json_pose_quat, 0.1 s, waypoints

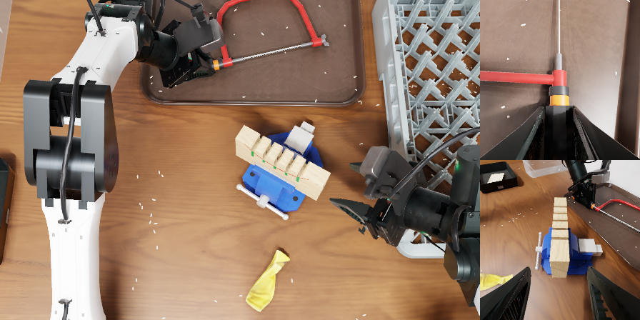R 250 -120 156, 46 75 -48, 86 -52 0, 54. L 519 96 23, 14 -66 -74, -97 -25 4, 24. Camera 27 29 897, 34 1 -94, 0 -100 -1
{"right": {"position": [0.250, -0.120, 0.156], "rotation": [0.250, -0.748, -0.423, -0.447], "gripper": 0.054}, "left": {"position": [0.519, 0.096, 0.023], "rotation": [0.237, 0.743, -0.563, 0.274], "gripper": 0.024}}

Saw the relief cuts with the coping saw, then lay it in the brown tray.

{"right": {"position": [0.250, -0.119, 0.156], "rotation": [0.249, -0.747, -0.424, -0.448], "gripper": 0.055}, "left": {"position": [0.519, 0.097, 0.021], "rotation": [0.237, 0.745, -0.563, 0.269], "gripper": 0.055}}
